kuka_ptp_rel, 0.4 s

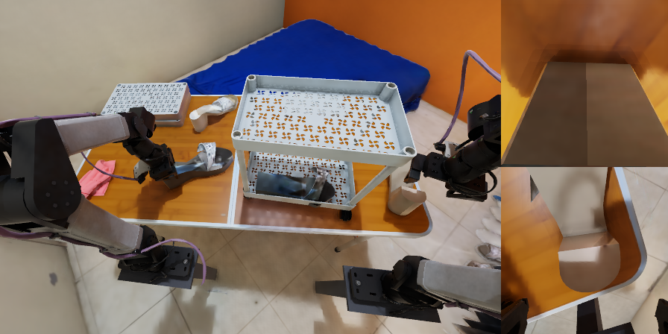R joints -18 81 62 -68 2 4, 232 -390 135, 5 -6 -100, -36 -93 4, 89. L joints 12 93 52 -48 10 -106, 262 335 46, 5 -17 -98, 88 47 -3, 43. Camera -28 11 620, 50 10 -86, 11 -99 -5

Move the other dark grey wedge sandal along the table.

R: GRIP(89.6)
L: PTP_REL {A1 -0.25, A2 -0.02, A3 -0.05, A4 0.06, A5 -0.03, A6 -0.25}
L: GRIP(0.0)
